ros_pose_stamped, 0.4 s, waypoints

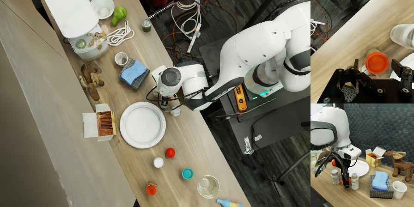R 472 -60 49, 0 0 -100, 52 85 0, 72. Camera 592 142 1321, -4 -14 -99, -95 32 0
pose: {position: {x: 0.4724, y: -0.0603, z: 0.0494}, orientation: {x: 0.270, y: 0.963, z: 0.000, w: 0.002}}
gripper: {position: 0.0721}

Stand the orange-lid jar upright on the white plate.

pose: {position: {x: 0.4724, y: -0.0598, z: 0.0505}, orientation: {x: 0.265, y: 0.964, z: 0.003, w: 0.003}}
gripper: {position: 0.0661}
